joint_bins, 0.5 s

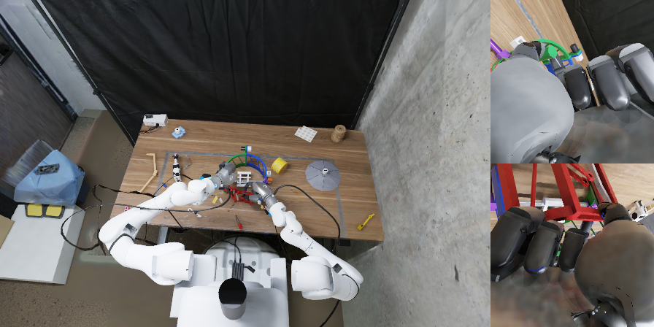R joints -59 -47 -35 -135 -20 -34 7, 443 11 134, 7 51 -85, -99 12 -1, 15, tips -69 -151 228, -67 -173 228, -31 -138 134, -12 -143 127, 7 -146 125. L joints 27 66 34 -143 77 -32 -37, 501 127 254, 75 42 -51, 49 -87 1, 11, tips -48 160 217, -49 181 218, -18 147 127, 0 153 117, 17 159 112. Camera -125 -11 1378, 51 2 -86, 5 -100 1

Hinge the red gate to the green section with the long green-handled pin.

128 128 128 128 128 128 128 0 128 128 128 128 128 128 128 128 128 128 128 128 128 128 128 132 128 129 129 134 130 131 0 128 128 128 128 128 128 128 128 128 128 128 128 128 128 128
